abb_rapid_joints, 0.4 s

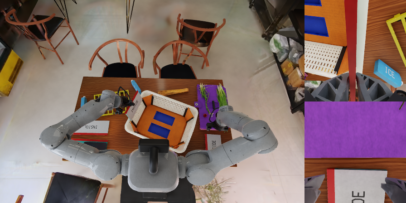R joints -122 37 78 -108 134 36 -10, 301 -411 74, 0 0 -100, -4 -100 0, 77. L joints 154 18 -151 -118 49 -43 -27, 432 163 212, 39 -39 -83, 35 90 -26, 6. Camera -129 -13 1305, 46 3 -89, 4 -100 -2
T_ROB_R: MoveAbsJ [-122.1,36.6,77.9,-107.9,133.9,36.4,-9.6], vmax, fine, tool0;
T_ROB_R: g_MoveTo 76.8;
T_ROB_L: MoveAbsJ [154.4,18.3,-151.0,-117.7,48.6,-43.1,-26.8], vmax, fine, tool0;
T_ROB_L: g_MoveTo 5.8;

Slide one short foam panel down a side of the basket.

T_ROB_R: g_MoveTo 77.2;
T_ROB_L: MoveAbsJ [155.3,18.1,-150.6,-117.4,50.3,-42.5,-25.8], vmax, fine, tool0;
T_ROB_L: g_MoveTo 0.3;
